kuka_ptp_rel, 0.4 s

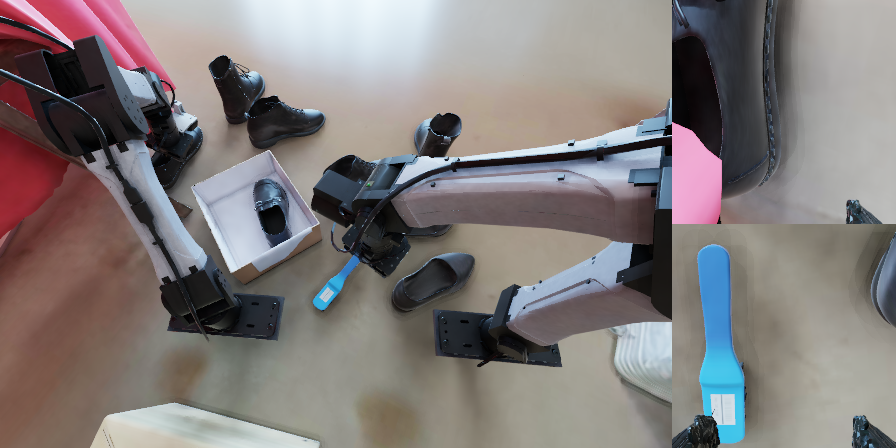R joints 64 92 53 -50 5 98, 124 -25 186, 7 -3 -100, -57 -82 -2, 46. L joints 29 134 92 -30 -15 42, 414 530 119, 13 36 -92, -17 -91 -38, 44. Camera -77 14 714, 46 7 -89, 9 -100 -3

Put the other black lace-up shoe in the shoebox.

R: GRIP(46.3)
L: PTP_REL {A1 -0.02, A2 0.05, A3 0.20, A4 -0.35, A5 0.00, A6 -0.01}
L: GRIP(44.3)
